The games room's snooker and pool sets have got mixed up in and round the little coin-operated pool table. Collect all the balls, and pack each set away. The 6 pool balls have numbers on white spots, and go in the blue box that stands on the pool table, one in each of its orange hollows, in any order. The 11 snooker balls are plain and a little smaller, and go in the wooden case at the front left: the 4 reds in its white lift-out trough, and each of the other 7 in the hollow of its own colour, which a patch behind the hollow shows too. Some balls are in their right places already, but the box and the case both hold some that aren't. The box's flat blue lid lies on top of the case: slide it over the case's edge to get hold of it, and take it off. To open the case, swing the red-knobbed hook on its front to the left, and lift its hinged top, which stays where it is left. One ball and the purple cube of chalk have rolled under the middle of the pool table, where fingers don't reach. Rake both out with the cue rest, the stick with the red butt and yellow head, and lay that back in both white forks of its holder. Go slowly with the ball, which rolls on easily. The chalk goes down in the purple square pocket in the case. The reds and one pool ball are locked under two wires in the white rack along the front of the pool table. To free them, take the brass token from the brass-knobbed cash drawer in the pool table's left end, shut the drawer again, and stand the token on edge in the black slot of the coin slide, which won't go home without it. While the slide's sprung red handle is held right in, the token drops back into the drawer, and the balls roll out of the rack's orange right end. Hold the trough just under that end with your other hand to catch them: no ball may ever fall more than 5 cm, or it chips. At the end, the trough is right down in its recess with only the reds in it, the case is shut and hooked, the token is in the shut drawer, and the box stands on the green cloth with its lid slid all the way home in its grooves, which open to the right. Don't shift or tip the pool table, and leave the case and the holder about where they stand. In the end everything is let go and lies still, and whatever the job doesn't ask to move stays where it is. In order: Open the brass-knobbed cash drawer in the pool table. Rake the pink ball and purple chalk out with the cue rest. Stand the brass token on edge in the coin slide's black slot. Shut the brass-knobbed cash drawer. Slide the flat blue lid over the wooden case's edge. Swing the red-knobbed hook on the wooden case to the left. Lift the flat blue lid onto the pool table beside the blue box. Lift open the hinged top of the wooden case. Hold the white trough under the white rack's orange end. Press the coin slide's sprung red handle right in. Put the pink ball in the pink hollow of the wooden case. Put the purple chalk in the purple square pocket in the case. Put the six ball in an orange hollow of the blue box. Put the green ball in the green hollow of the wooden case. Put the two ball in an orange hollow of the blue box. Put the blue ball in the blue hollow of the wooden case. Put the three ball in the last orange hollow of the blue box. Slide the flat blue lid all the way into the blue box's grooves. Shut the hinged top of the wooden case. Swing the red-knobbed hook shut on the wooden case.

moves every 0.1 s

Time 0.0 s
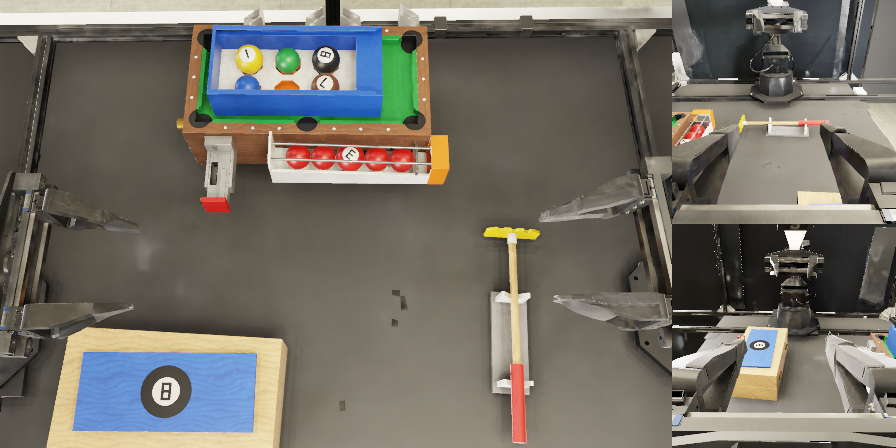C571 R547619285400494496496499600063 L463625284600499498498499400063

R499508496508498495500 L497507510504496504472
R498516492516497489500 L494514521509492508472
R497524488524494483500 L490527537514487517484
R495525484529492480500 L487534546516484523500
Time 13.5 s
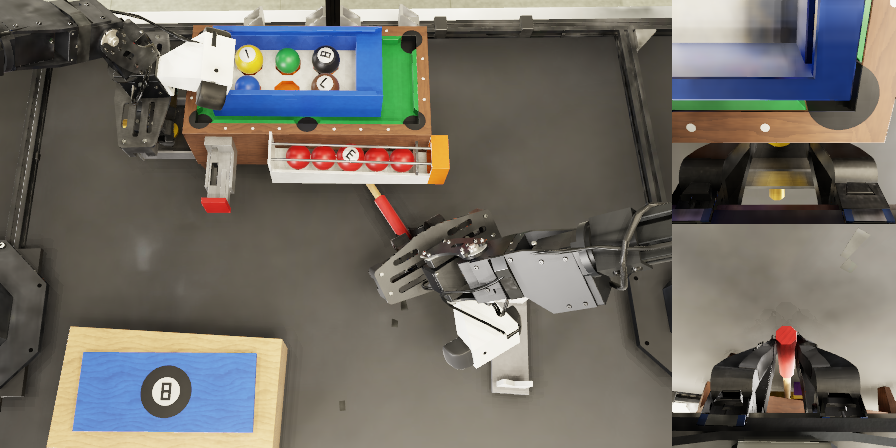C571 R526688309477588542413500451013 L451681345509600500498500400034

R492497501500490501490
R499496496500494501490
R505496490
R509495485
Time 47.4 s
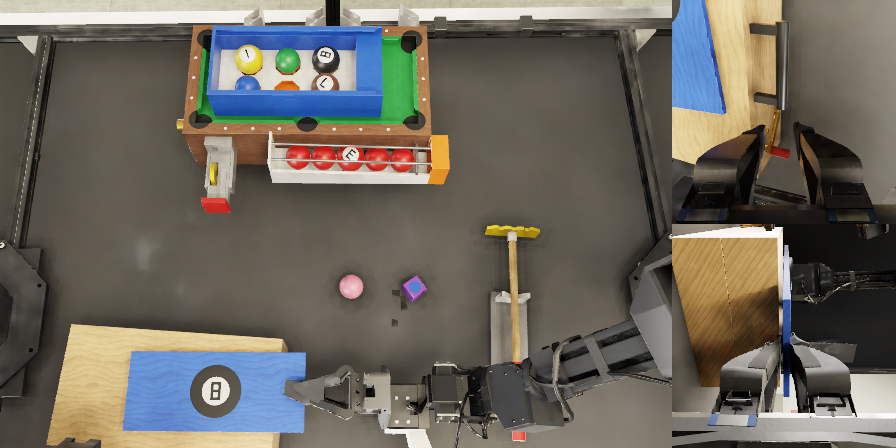C571 R491674262400500501500400500004 L447674240504593536494537407021

L541498492509499500500
R501502500 L527499494505499500500
R501502500 L515498497
L509498499
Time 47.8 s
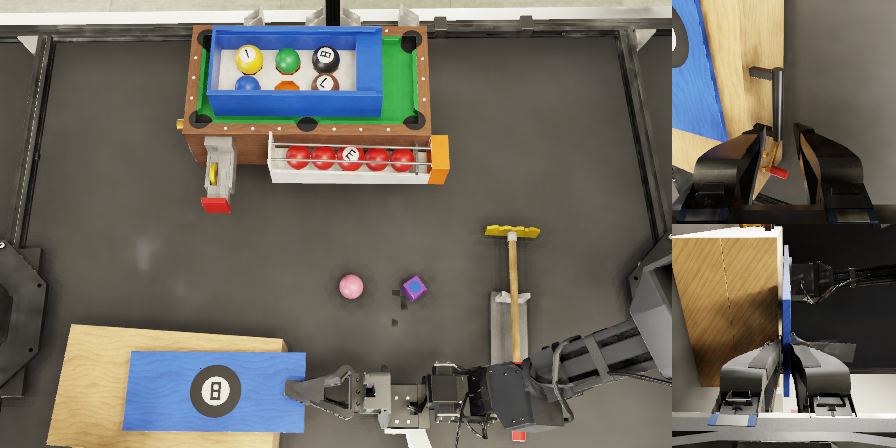C571 R491674262400499501501400499004 L454675238503590543494543410021

L507498499
L507498499
L507497499
L505498500
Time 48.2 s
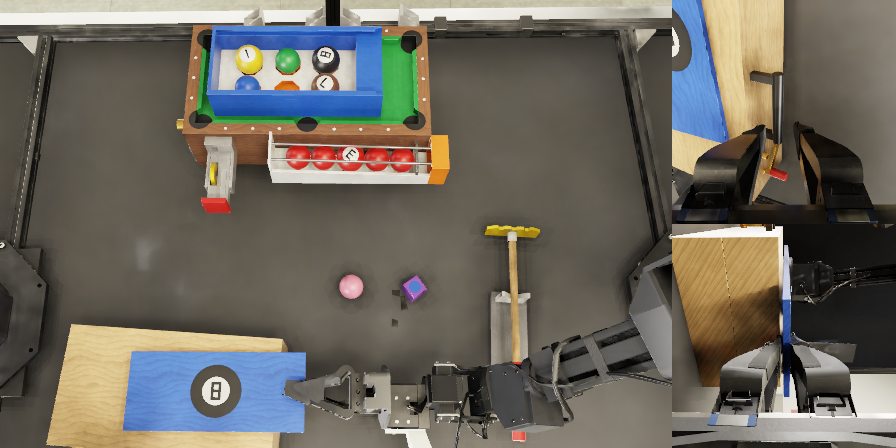C571 R491674262400499501501400499004 L455674238503591542495542410021

L503499500
hold
hold
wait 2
R506490500 L500507504
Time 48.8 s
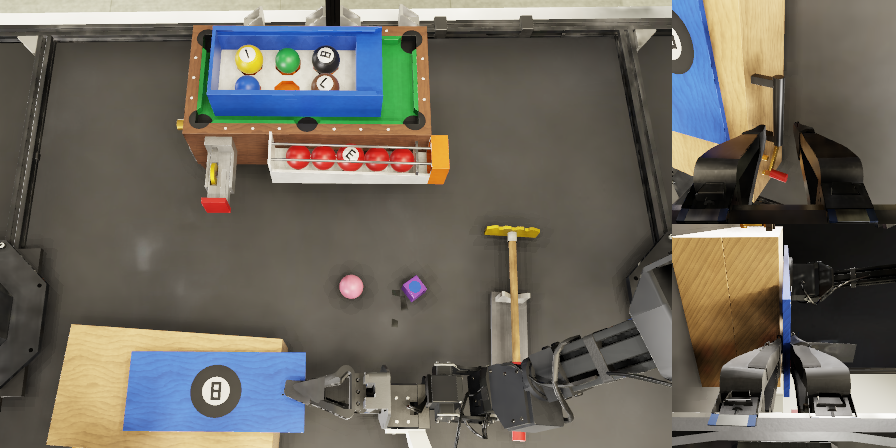C571 R491674262400500501500400499004 L456674238503591542495542409021

R511479499 L500515508
R512473502 L499521512501501500500
R511472504 L498523514
R517480514 L497516510
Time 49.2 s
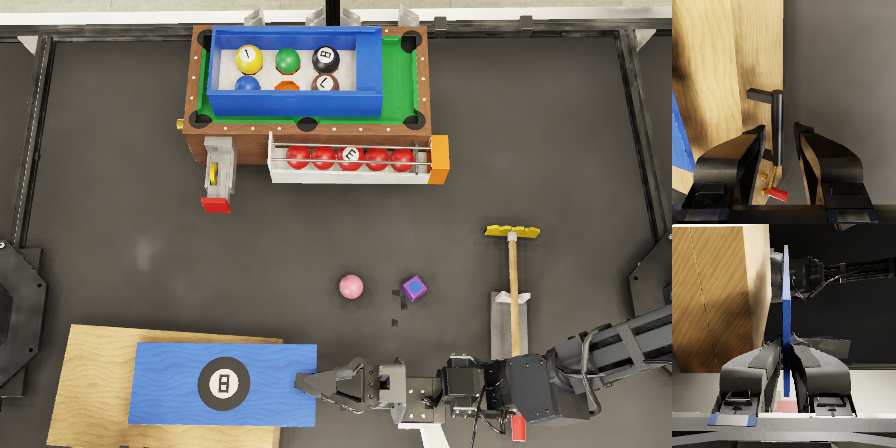C571 R495667263400500501500400500005 L456680241505591541494542409021

R524483524 L497508507
R534483540500500499496 L496504504
R541480550 L496503504
R547480555 L497503504
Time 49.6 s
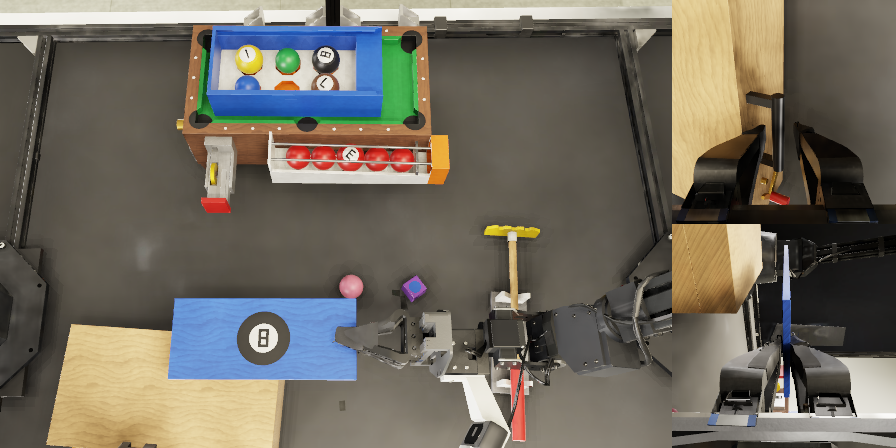C571 R507661277400501501499400500004 L456681241505591542494542409021

R549481555 L497503503
R550482555 L497502502
R551483554 L498501502
R551485554
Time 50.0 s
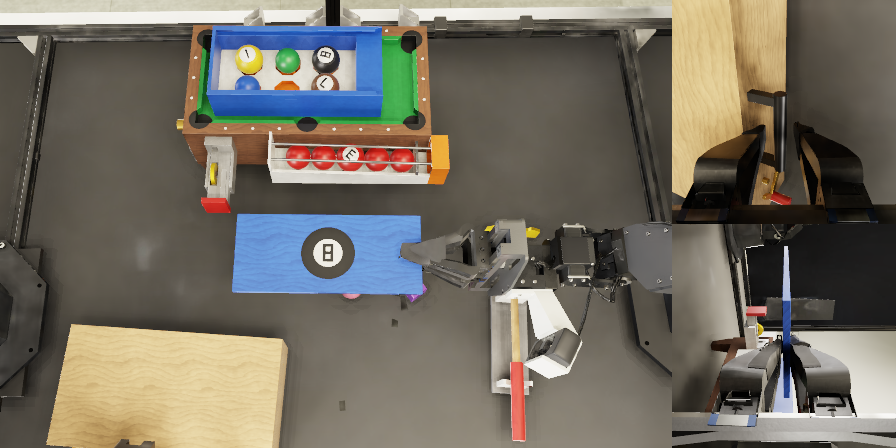C571 R524653297400499502501400500004 L456681242504590543494543410021

R551486553
R551488552
R551489551501499497496
R551490551501499497496
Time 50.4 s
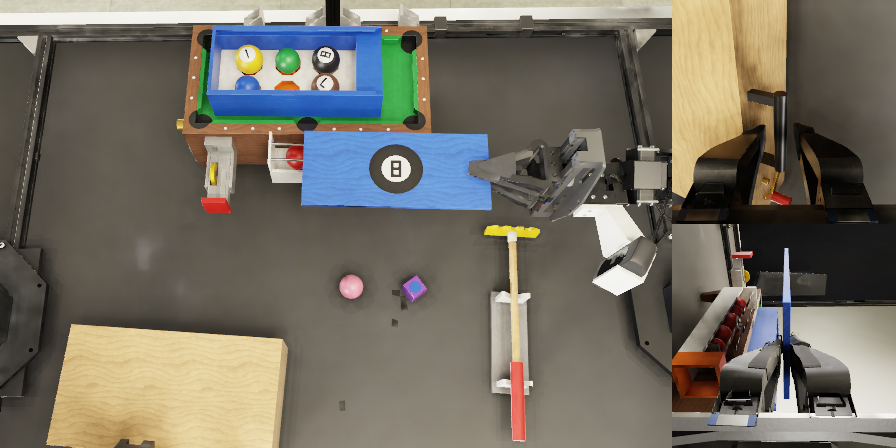C571 R539647315400499502501400500004 L455681242504590543494543410021

R550491551501499497496
R548493553
R548497554
R546504552
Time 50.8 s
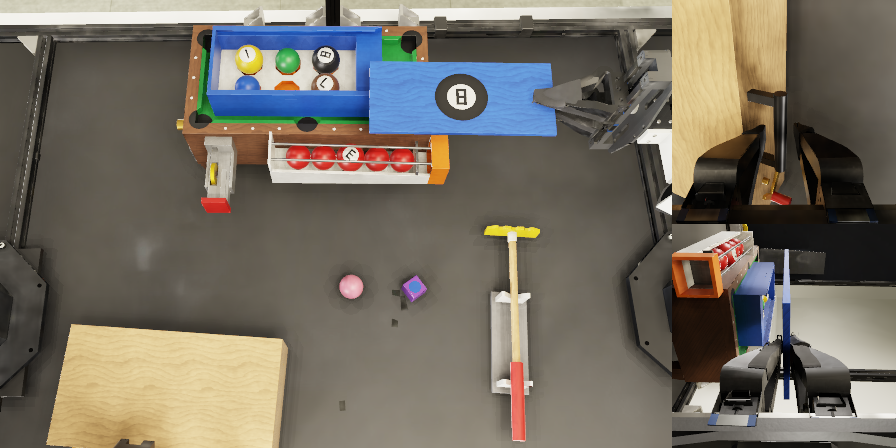C571 R559644336400501502499400498004 L455682242504590543494543410021

R543509549
R533512538
R524512528
R508514515
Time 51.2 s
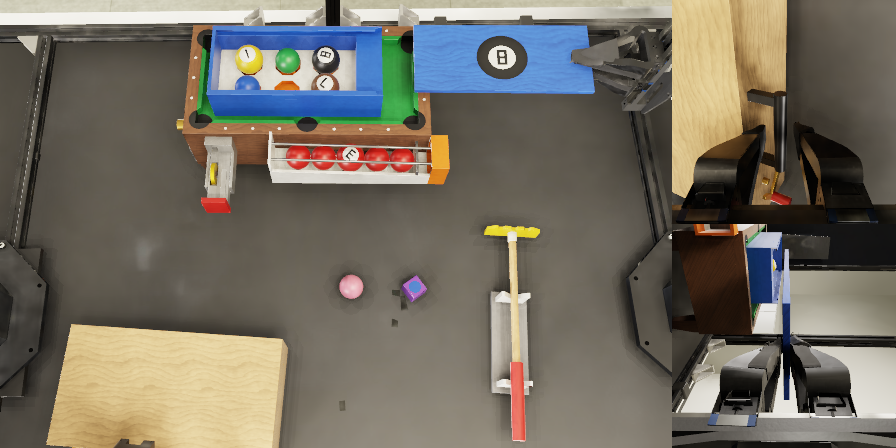C571 R570647348400502502498400499004 L455682242504590543494543410021

R496516508
R485514503
R477510502
R482505501
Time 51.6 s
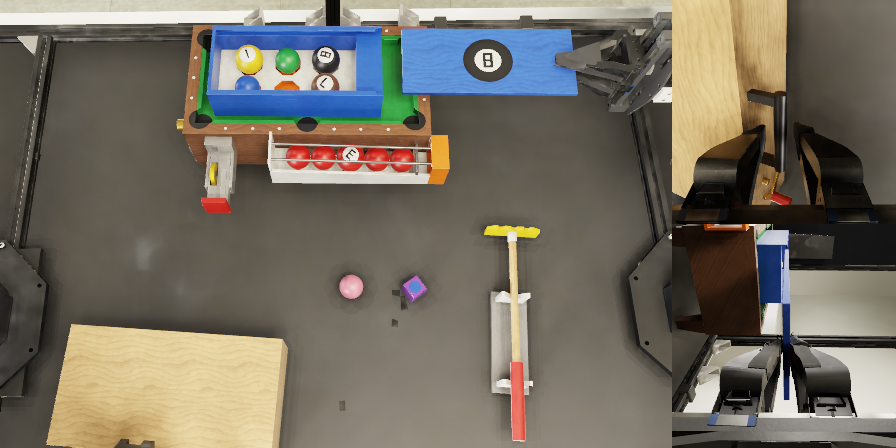C571 R566651349400502501498400499005 L455682242504590543494543410021

R491504501
R497503502
R499502502
R499502502
R499502502
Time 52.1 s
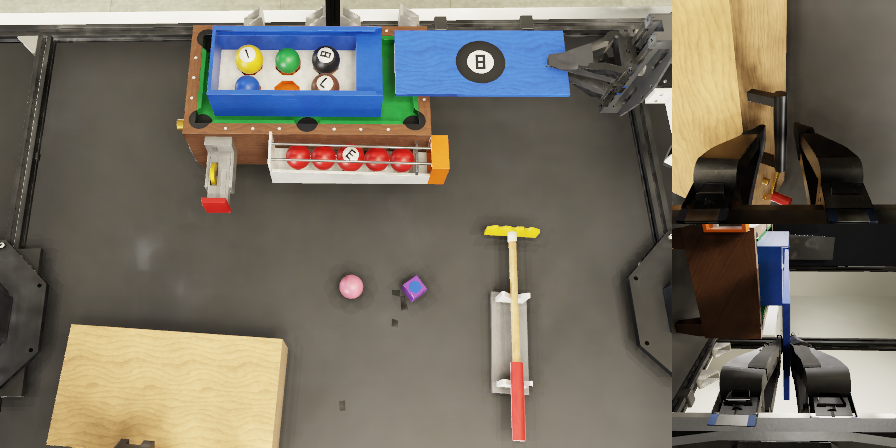C571 R565651349400502501498400499005 L455682242504590543494543410021

R499502502
hold
hold
hold
hold
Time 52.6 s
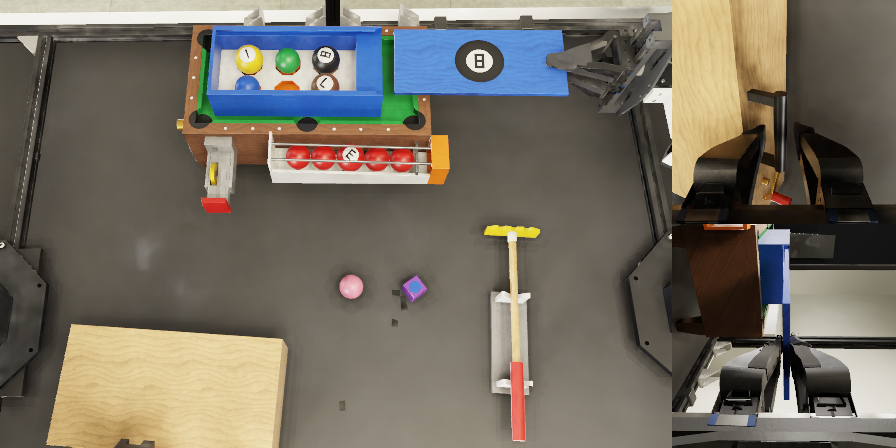C571 R565652350400502501498400500005 L455682242504590543494543410021

R496500501 L501499500500500500479
R493500502499499501496 L500500500500500500479
R490501502 L500500500500500500491
R489501501 L500500500500500500494
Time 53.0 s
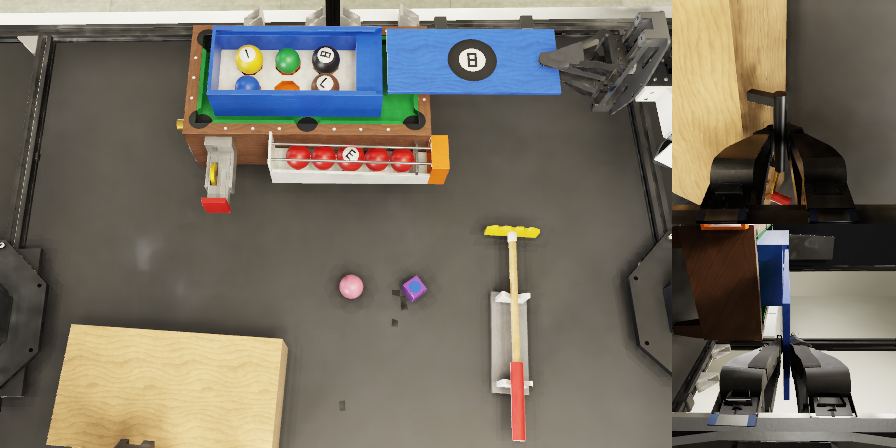C571 R562652350400501501499400500005 L455682242504590542494543410007

R492503501 L500500500500500500494
R496504500 L500500500500500500494
R499504501
hold
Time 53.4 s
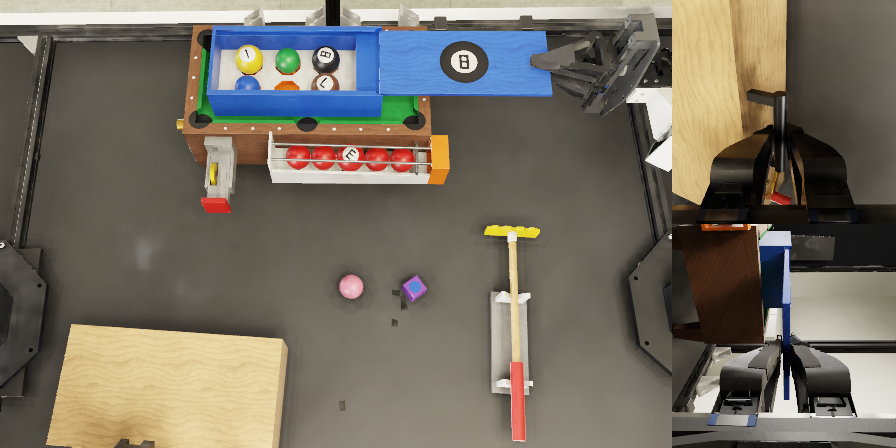C571 R561653351400501500499400500005 L455682242504590542494543410007

R497501501
R494501500
R491501500
R491501500
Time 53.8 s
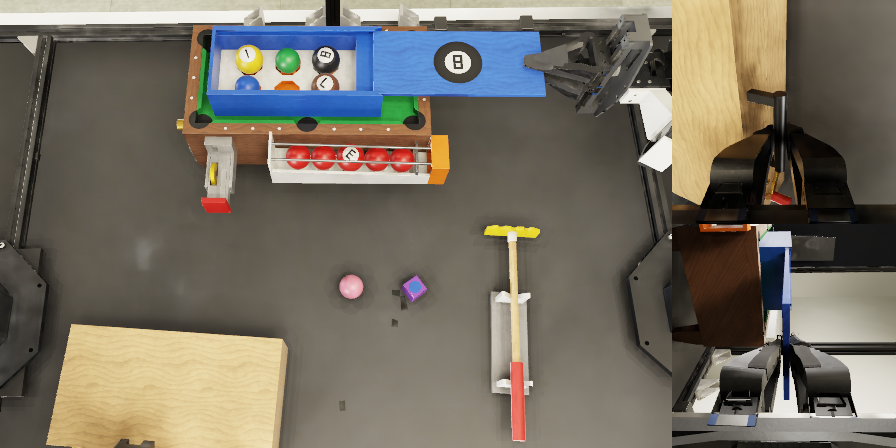C571 R559653351400500500500400500005 L455682242504590542494543410007

R491501500
R491500501
R494500500
R497500500
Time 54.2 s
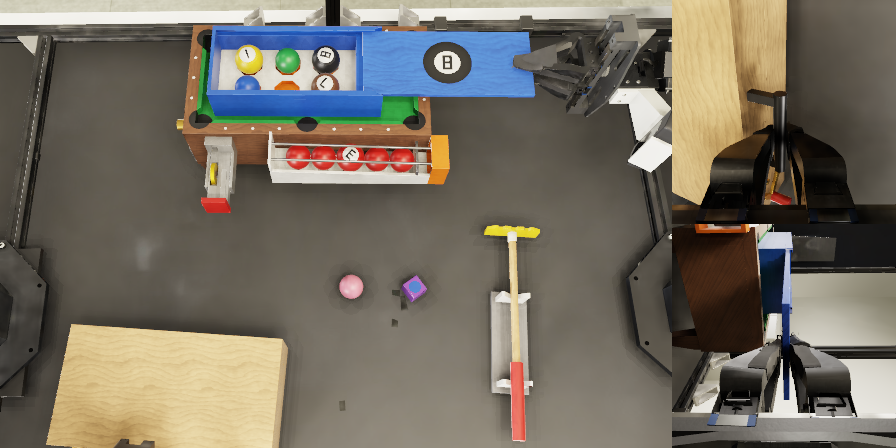C571 R556653351400501500499400500005 L455682242504590542494543410007

hold
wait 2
R501500500500500501522 L500487502496500501494
R500500500500500501522 L500475504491501501494
R500500500500499500516 L500462509487500501494
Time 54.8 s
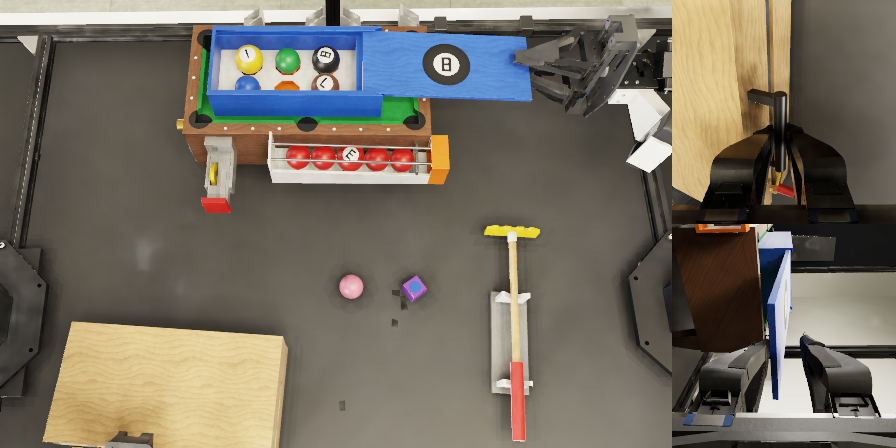C571 R556653351400500501500400500023 L456678243503592539493539408007

L501457513485500500494
R502504500 L501457520484500500494
R504509500 L501459523484500501494
R513508501 L502463528484500501494
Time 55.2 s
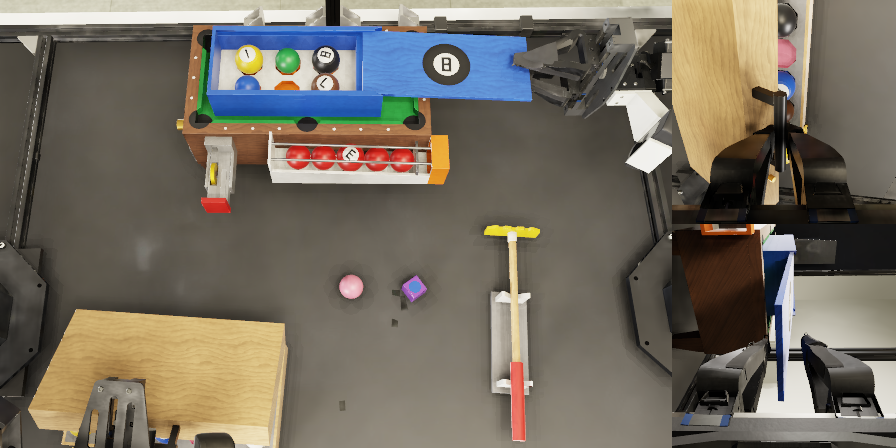C571 R556655350400500499500400500025 L456662250502598518493518402006

R521505501 L502467531484500501494
R530503500500502500500 L502471535484500501494
R534503498 L502474537484500501494
R524500488495504496500 L503479539484500501494
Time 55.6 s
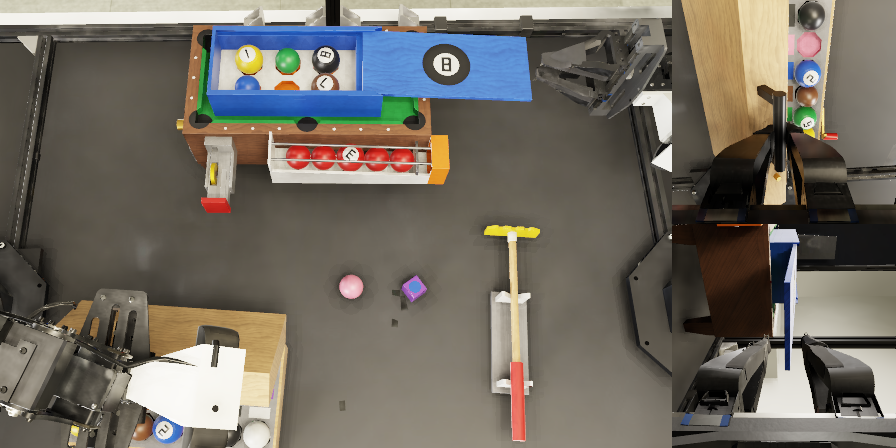C571 R565656351400501501499400501025 L457652263500600499493499400007

R511496478492507493500 L503483541484500501494
R496495461488510489500 L503489543484500501494
R489496450485513487500 L504492545485500501494
R481502438482511487500 L505499545485500501494
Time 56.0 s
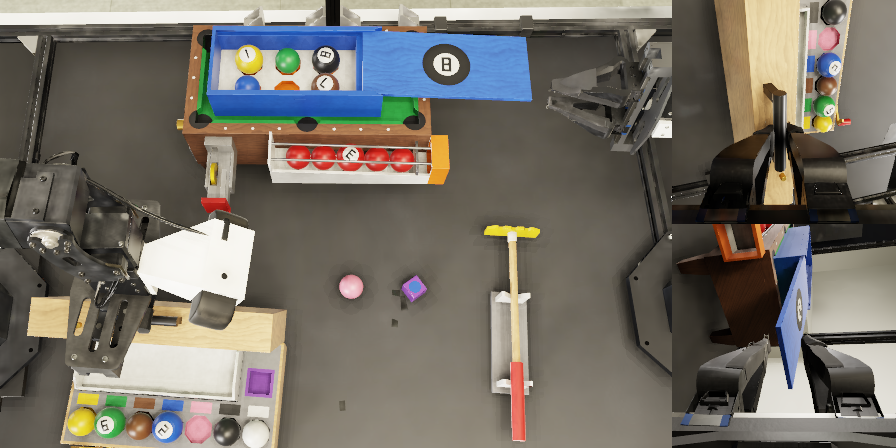C571 R564653338402515513488402516025 L458649279499598480493480402007

R477508431480508488500 L506504545485500501494
R473511430477503490500 L506508540486500501494
R471512431475499491500 L506511535488500501494
R469512433472498489500 L505508520492500501494
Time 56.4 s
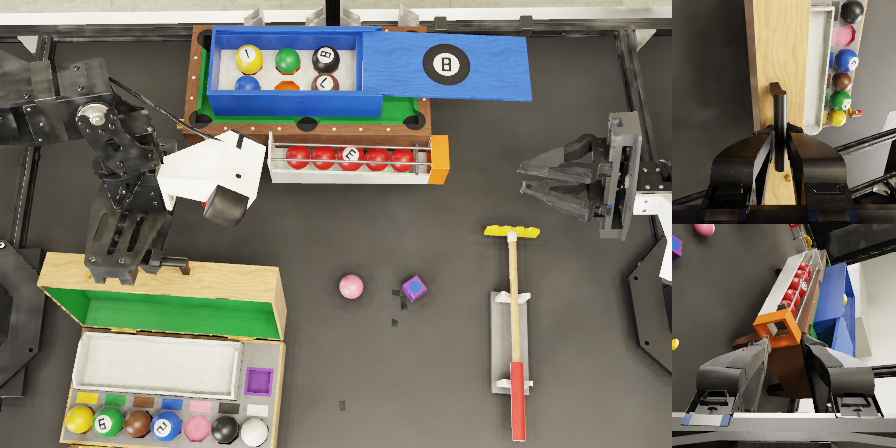C571 R555655316404528510479411540025 L459651291498594466493466406006

R468512434470497487500 L504505509496500500494
R465511436470499485500 L504502502
R461508441470502483500 L503502501
R456510444471509480500 L503502501
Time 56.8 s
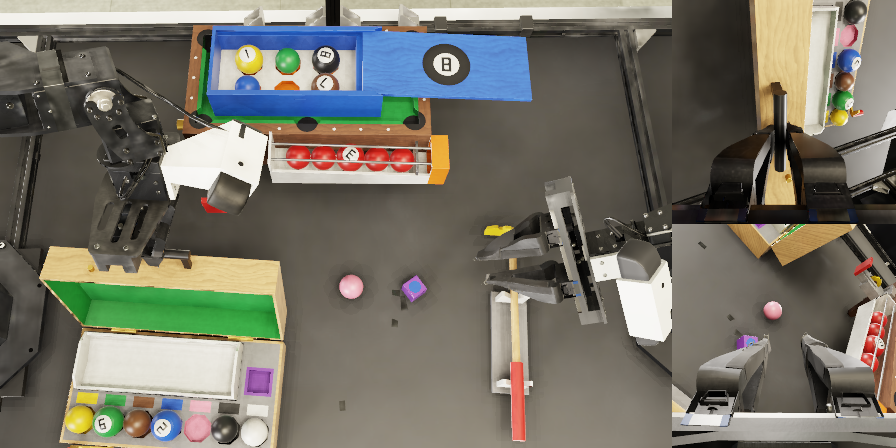C571 R541658290412546492463442573025 L459652293498593464494464407006

R453510446473515479500 L503502501
R451510446474522478500 L503501500
R450509448475526478500 L503501499
R450506455481529482500 L502501499
